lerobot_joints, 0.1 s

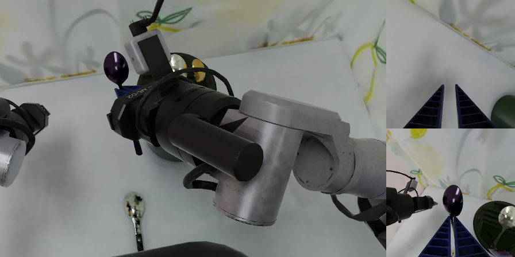R joints -47 -42 29 -139 -38 81 -33, 414 -10 324, 67 51 -54, 43 -86 -28, 8. L joints -31 25 -15 -103 17 90 31, 477 191 113, 50 1 -86, 44 -86 25, 21. Camera 134 -59 878, 34 -7 -94, -19 -98 1
{"right_j1.pos": -47.2, "right_j2.pos": -42.3, "right_j3.pos": 29.4, "right_j4.pos": -138.6, "right_j5.pos": -37.6, "right_j6.pos": 81.2, "right_j7.pos": -33.1, "right_grip.pos": 7, "left_j1.pos": -31.0, "left_j2.pos": 24.7, "left_j3.pos": -14.5, "left_j4.pos": -103.5, "left_j5.pos": 17.4, "left_j6.pos": 89.7, "left_j7.pos": 30.8, "left_grip.pos": 21}

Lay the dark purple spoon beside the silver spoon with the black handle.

{"right_j1.pos": -47.4, "right_j2.pos": -39.7, "right_j3.pos": 31.6, "right_j4.pos": -137.9, "right_j5.pos": -38.9, "right_j6.pos": 83.4, "right_j7.pos": -30.9, "right_grip.pos": 0, "left_j1.pos": -32.2, "left_j2.pos": 24.3, "left_j3.pos": -14.6, "left_j4.pos": -101.8, "left_j5.pos": 16.4, "left_j6.pos": 89.9, "left_j7.pos": 29.9, "left_grip.pos": 20}
